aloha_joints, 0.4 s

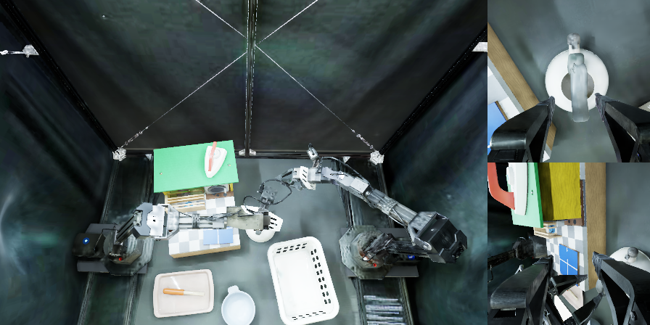R joints -48 -18 41 71 32 -6, 209 -120 235, 19 85 -50, 5 -52 -85, 41. L joints 4 32 -26 20 78 -72, 95 -50 141, 34 -10 -94, -33 -94 -2, 43. Camera -218 11 1244, 44 0 -90, 2 -100 0
[0.064, 0.559, -0.451, 0.349, 1.354, -1.250, 0.72, -0.846, -0.314, 0.712, 1.235, 0.551, -0.097, 0.68]

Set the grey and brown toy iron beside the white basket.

[0.064, 0.547, -0.489, 0.346, 1.384, -1.234, 0.73, -0.846, -0.314, 0.712, 1.235, 0.551, -0.097, 0.67]
